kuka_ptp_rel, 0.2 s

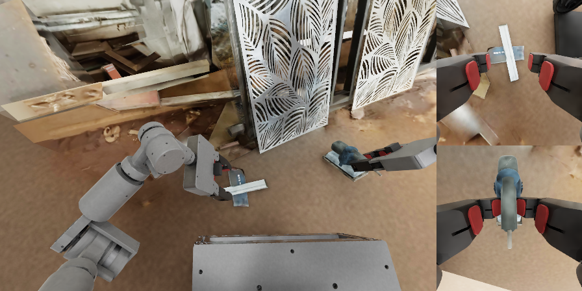R joints 13 59 92 79 -3 17 -52, 463 -461 164, 15 7 -99, 40 -91 0, 18. L joints -118 -77 136 -95 -51 90 40, 381 144 165, -11 -43 -90, -99 7 8, 106. Camera 261 199 941, 35 -2 -94, -2 -100 2

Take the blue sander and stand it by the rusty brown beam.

R: GRIP(8.8)
L: PTP_REL {A1 -3.87, A2 3.42, A3 -1.67, A4 1.40, A5 -10.15, A6 -4.55, A7 3.94}
L: GRIP(105.5)
